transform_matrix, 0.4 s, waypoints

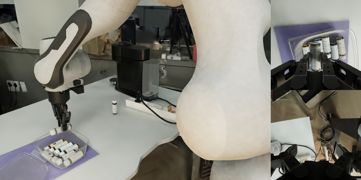R 330 -424 395, 2 -1 -100, -99 13 -2, 85. L 646 323 113, 1 1 -100, -98 17 -1, 21. Camera -40 698 555, 60 -70 -38, -76 -65 0
right matrix: -0.129 -0.992 0.016 0.330 -0.992 0.129 -0.008 -0.424 0.006 -0.017 -1.000 0.395; gripper: 0.085
left matrix: -0.174 -0.985 0.010 0.646 -0.985 0.174 0.014 0.323 -0.016 -0.007 -1.000 0.113; gripper: 0.021

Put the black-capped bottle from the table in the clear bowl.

left matrix: -0.014 -1.000 0.004 0.644 -1.000 0.014 0.022 0.335 -0.022 -0.004 -1.000 0.093; gripper: 0.000
